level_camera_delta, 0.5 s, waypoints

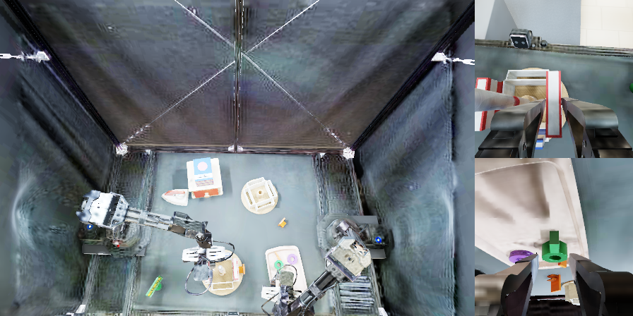R 195 1203 39, 9 77 63, -99 -1 15, 30. L -94 1104 73, 4 86 -51, -100 1 -7, 18. Camera 1256, 2 90 44, 100 -2 0

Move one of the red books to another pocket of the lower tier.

R500500500500500500499 L499524504501504500482
